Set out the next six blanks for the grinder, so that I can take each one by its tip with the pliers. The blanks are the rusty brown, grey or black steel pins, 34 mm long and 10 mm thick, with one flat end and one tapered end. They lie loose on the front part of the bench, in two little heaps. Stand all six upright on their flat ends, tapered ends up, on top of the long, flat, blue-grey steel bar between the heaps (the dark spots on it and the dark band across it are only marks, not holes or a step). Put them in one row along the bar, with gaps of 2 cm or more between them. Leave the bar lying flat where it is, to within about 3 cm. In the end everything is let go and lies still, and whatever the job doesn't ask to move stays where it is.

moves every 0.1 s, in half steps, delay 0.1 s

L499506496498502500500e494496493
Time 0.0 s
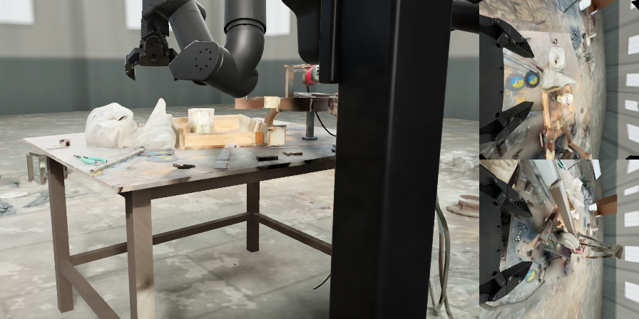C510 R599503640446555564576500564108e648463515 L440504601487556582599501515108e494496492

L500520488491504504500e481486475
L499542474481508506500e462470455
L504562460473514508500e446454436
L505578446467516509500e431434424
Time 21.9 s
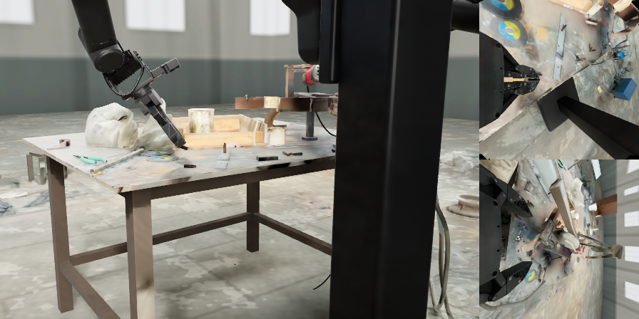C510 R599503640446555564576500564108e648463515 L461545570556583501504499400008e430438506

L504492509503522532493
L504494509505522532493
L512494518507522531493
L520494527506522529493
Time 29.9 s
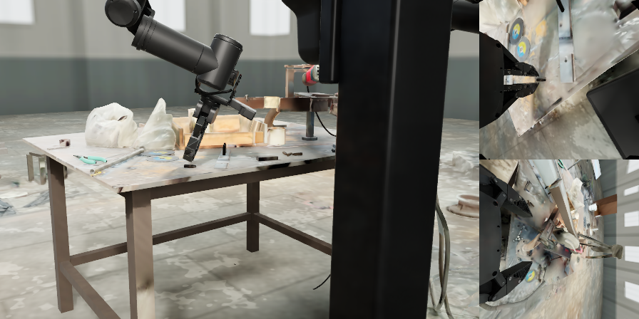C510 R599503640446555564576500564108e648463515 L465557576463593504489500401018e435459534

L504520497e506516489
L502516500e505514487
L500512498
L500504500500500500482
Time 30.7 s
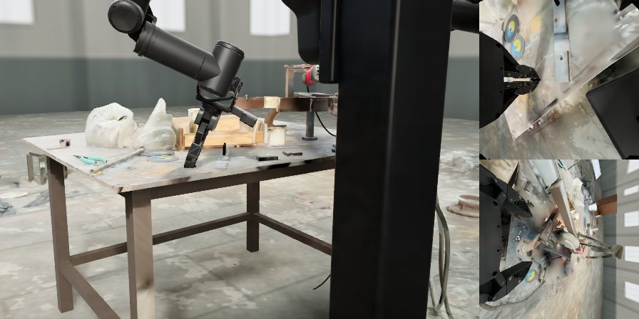C510 R599503640446555564576500564108e648463515 L465561575462593504489500401009e436462533

L500500500500500500492
L500486500
L500470500
L501476504
L501492504
hold
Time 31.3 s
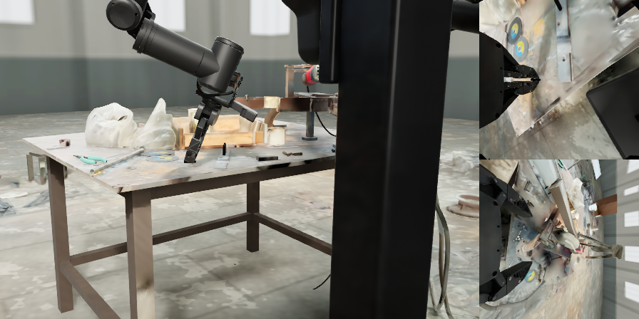C510 R599503640446555564576500564108e648463515 L465557575462593504489500401009e435460533

hold
L502470500499492484492
L504444499498486470492
L499434515503482467492
L501442514505482466492
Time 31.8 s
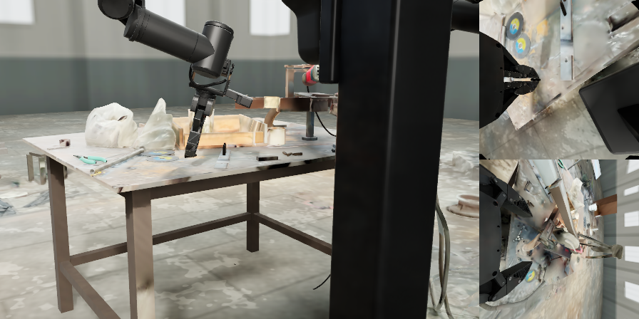C510 R599503640446555564576500564108e648463515 L466552573476597499495498400009e432454525

L499458515505482466492
L497472513505482466492
L493484514508482468492
L490492510508480468492
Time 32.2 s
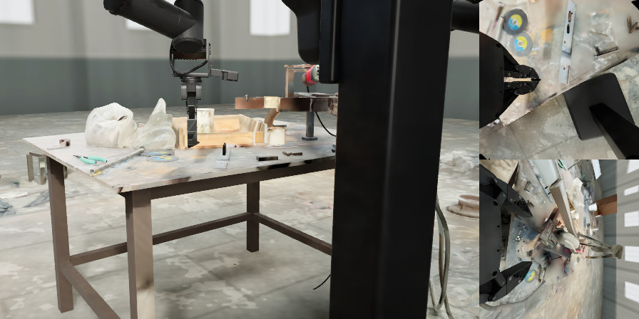C510 R599503640446555564576500564108e648463515 L468545574503600499508499400009e429443511

L493496508506480468492
L494498509506482468492
L503498522508482468492
L506500529510480467492
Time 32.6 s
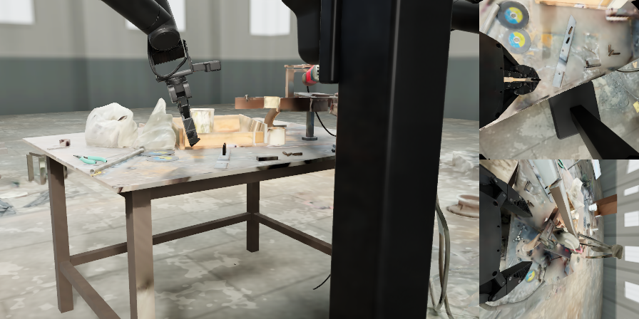C510 R599503640446555564576500564108e648463515 L469544577531595507522499403009e430437504

L519500541510480467492
L522502546510480469492
L532500555512484469492
L531502553511482467492
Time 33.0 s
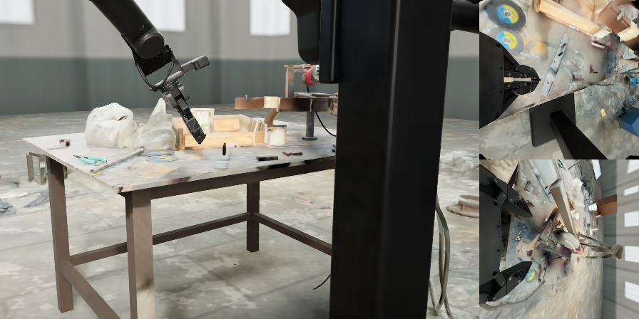C510 R599503640446555564576500564108e648463515 L475543587551583520536500407009e430439506

L531504553514482469492
L531508549514482469492
L535516548514482469492
L534524546514484470492
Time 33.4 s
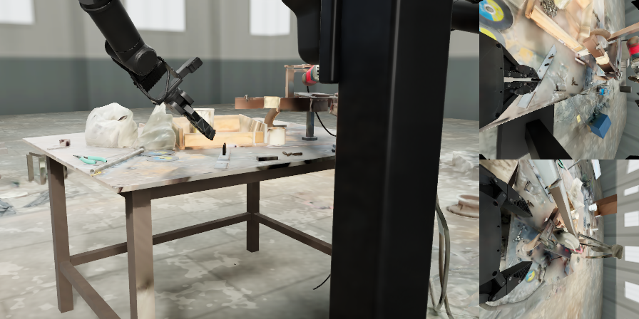C510 R599503640446555564576500564108e648463515 L481543598564568535546501411009e430445511

L530534537514484470492
L523542532516482470492
L516552517517482472492
L509556506517482474492
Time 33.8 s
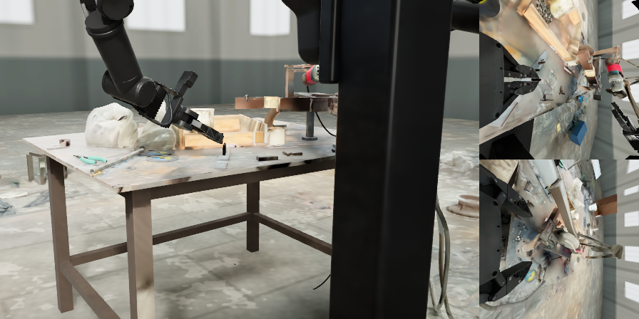C510 R599503640446555564576500564108e648463515 L487548607572547551557501418009e433457518

L503550495507490486492e532560528
L501538494e516528519
L496518501
L498510502
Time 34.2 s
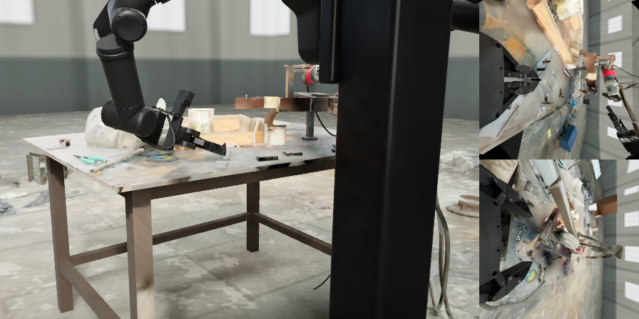C510 R599503640446555564576500564108e648463515 L488556607573538557562500421009e439468523

L500508500
L502506500
L502502500500500498514
L500500500500500498511
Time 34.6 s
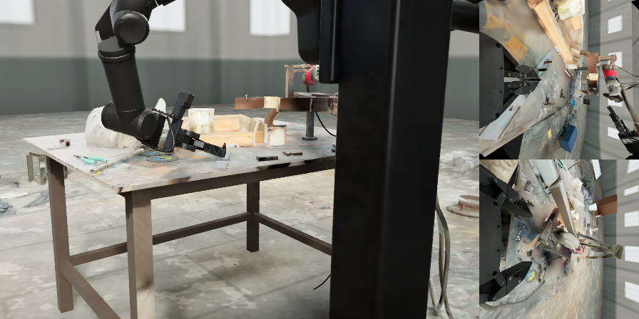C510 R599503640446555564576500564108e648463515 L488558607573537557562500421010e439469524

L500500500500500500509
hold
hold
hold
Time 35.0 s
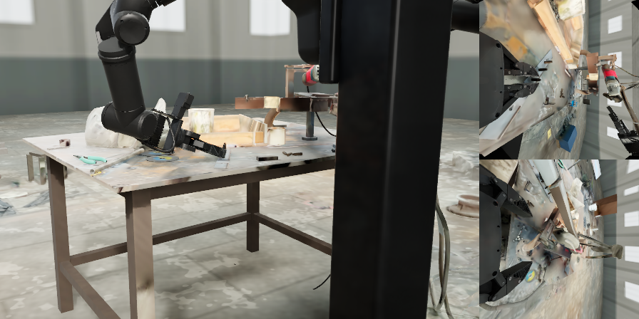C510 R599503640446555564576500564108e648463515 L488558607573537557562500421019e439468523

hold
L485470487
L468440476
L472456485
L493486497
L504498499
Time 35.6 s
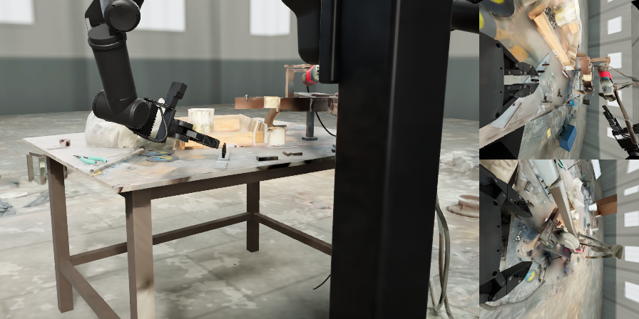C510 R599503640446555564576500564108e648463515 L483550604573538558562500422019e435462519

hold
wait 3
L513482503490504512500
L524462505483510524500
L541446520485512526500
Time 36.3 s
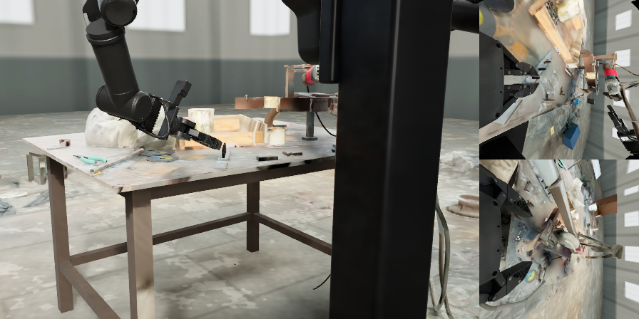C510 R599503640446555564576500564108e648463515 L485550603571546553560498420019e434458518

L559458527485512526500
L552468522492510518500
L550476524493508518500
L555492521488508523500
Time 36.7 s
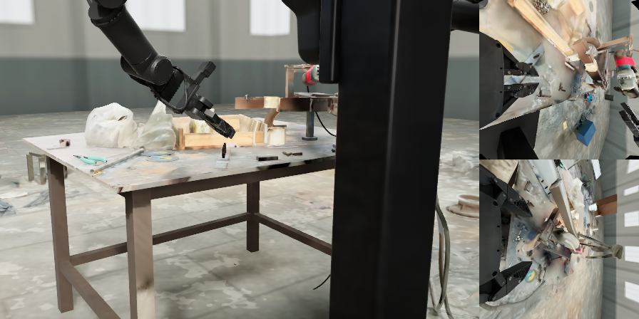C510 R599503640446555564576500564108e648463515 L495544606566563542555499416019e430449518

L567484527492510520500
L563492528492510520500
L567504525490510522500
L565502525492510520500
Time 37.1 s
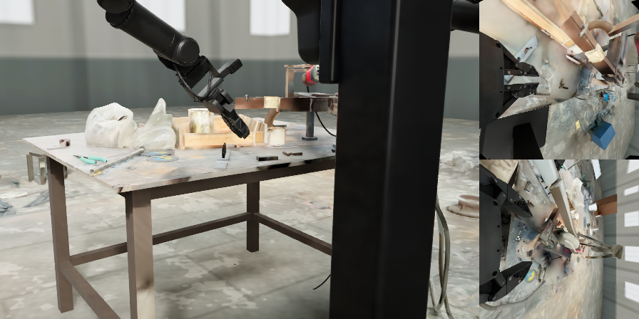C510 R599503640446555564576500564108e648463515 L507545610556577531550499413019e431450529

L555508521492510518500
L545514519492508518500
L539512518493506516500
L528510519497504513500
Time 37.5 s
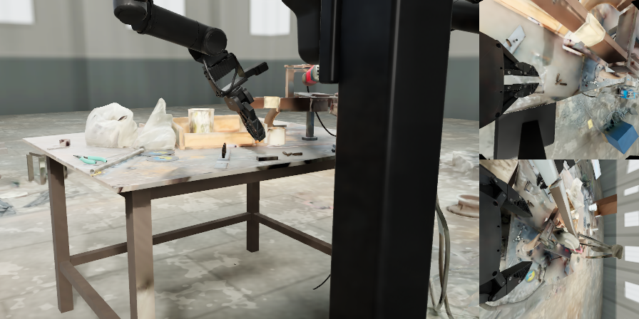C510 R599503640446555564576500564108e648463515 L518548612547586522544499410019e436454546

L515506515500502508500
L508510509498502509500e516498538
L504514507496502511500e521498541
L506514507496504511500
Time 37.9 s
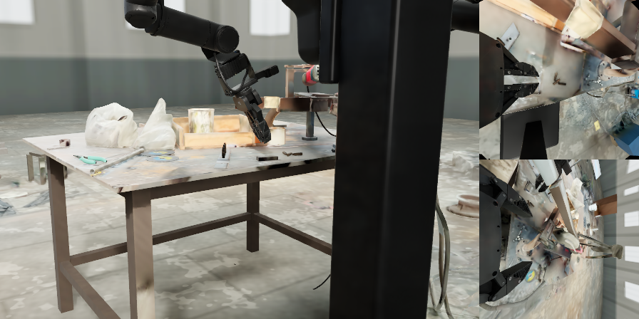C510 R599503640446555564576500564108e648463515 L521550614541589519542500409019e440455555

L505512505496502509500
L503512505498502509500
L504510507498502509500
L503510505498502509500
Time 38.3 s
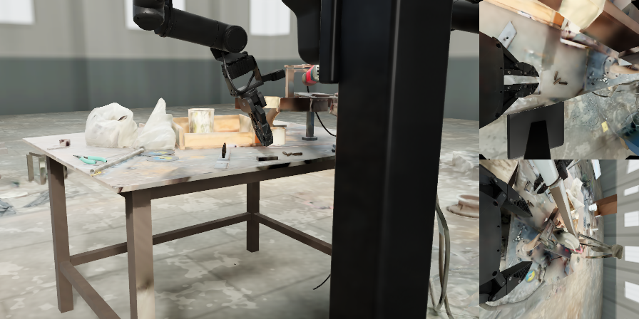C510 R599503640446555564576500564108e648463515 L523553614534593515540500408019e444456561

L503508505497502507500
L501506506
L499502504
hold
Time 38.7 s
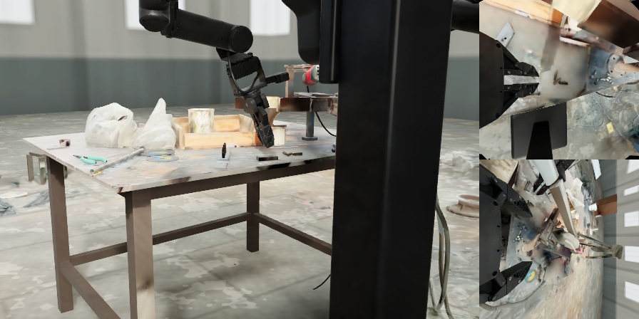C510 R599503640446555564576500564108e648463515 L523554615532594513539500408019e446456564

hold
L511484504504502491500
L524468507508502480500
L541466512513504473500
L554472513514504469500
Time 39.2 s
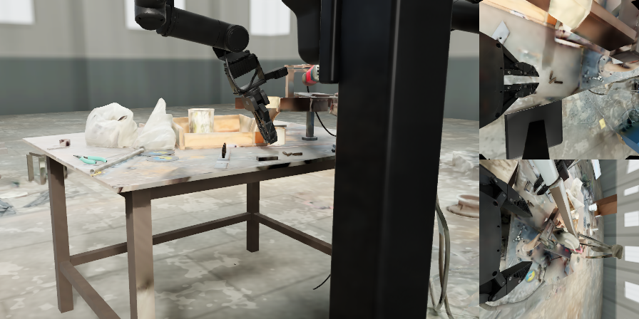C510 R599503640446555564576500564108e648463515 L527550616541590516537500407019e444456561

L538486504508502480500
L529500504508502478500
L537500509510504471500
L518510500504502481500
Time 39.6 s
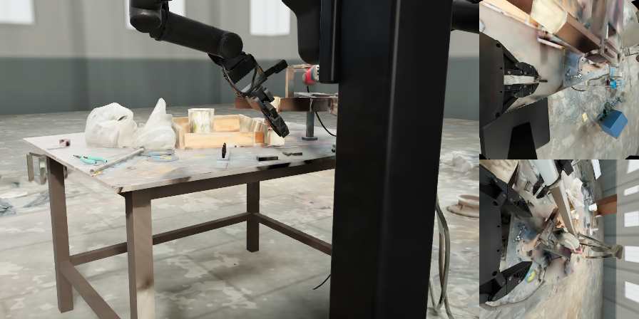C510 R599503640446555564576500564108e648463515 L537546619558578522534501406019e442458556

L508518498508502478500
L502522502510502471500
L490530492502500481500
L495524495502500489500
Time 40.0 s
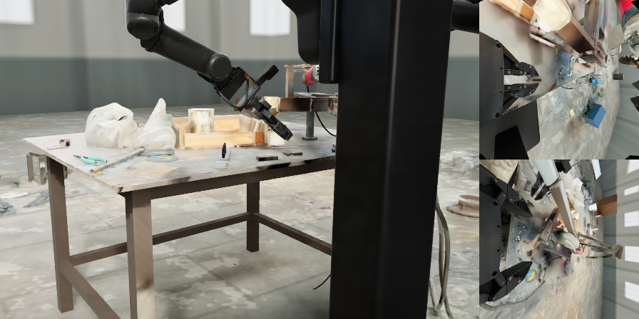C510 R599503640446555564576500564108e648463515 L539548619571566525532500405019e442463550

L500516498502502491500
L499518496501500494500
L500516498503500493500
L500516498503500493500
